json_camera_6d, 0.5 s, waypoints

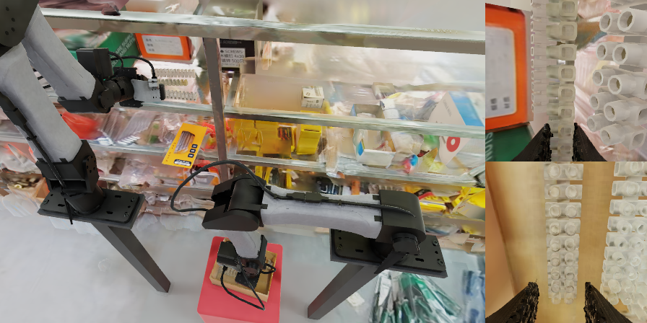R 20 385 911, -5 61 79, 37 -73 58, 34. L -278 -228 791, 29 -40 87, -1 91 42, 16. Camera 1243, 0 -62 -78
{"right": {"position": [0.020, 0.385, 0.911], "rotation": [-0.928, -0.322, 0.188, 0.370, -0.727, 0.579], "gripper": 0.034}, "left": {"position": [-0.278, -0.228, 0.791], "rotation": [0.957, 0.129, -0.261, -0.009, 0.909, 0.416], "gripper": 0.016}}

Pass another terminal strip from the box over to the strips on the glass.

{"right": {"position": [0.020, 0.384, 0.910], "rotation": [-0.927, -0.326, 0.185, 0.370, -0.726, 0.580], "gripper": 0.034}, "left": {"position": [-0.272, -0.244, 0.796], "rotation": [0.955, 0.131, -0.265, 0.000, 0.896, 0.443], "gripper": 0.000}}
